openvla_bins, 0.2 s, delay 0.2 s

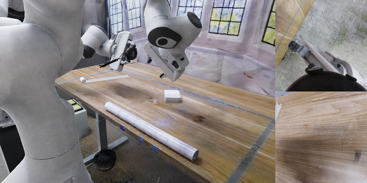R 81 -103 848, -37 46 80, 63 76 -15, 75. L -33 -182 917, 70 27 -66, 32 -94 -4, 66. Camera 418, 0 -92 -39

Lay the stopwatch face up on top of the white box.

120 119 127 154 116 137 246 128 128 128 128 128 128 191
